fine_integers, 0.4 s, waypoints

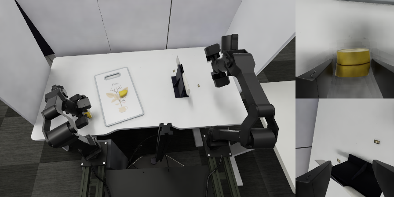R 323 -305 229, 59 -2 -81, -79 -27 -56, 50. L 210 360 25, 9 -25 -96, -94 -34 0, 46. Camera -163 26 840, 48 -2 -88, -7 -100 -2
32264,-30489,22890,-21356,16385,-7100,5015,20973,35975,2531,24326,-16983,3326,4606

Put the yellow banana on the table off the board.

32285,-30479,22866,-21362,16383,-7095,5004,21059,36018,3725,24349,-17007,3355,5737
